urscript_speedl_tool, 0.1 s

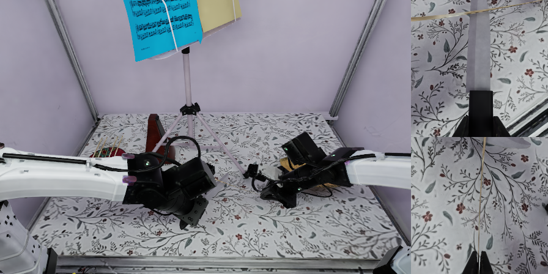R 165 572 403, -55 81 20, 30 -3 95, 1. L -34 533 342, 29 87 41, 81 0 -58, 24. Camera 663, -1 65 76, 100 2 0

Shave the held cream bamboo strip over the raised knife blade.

speedl(in_tool([-0.126, -0.022, -0.047, 0.01, -0.09, -0.02]), a=5) # right
rq_move(255) # right
speedl(in_tool([0.003, -0.002, 0.003, 0.00, 0.00, 0.00]), a=5) # left
rq_move(255) # left
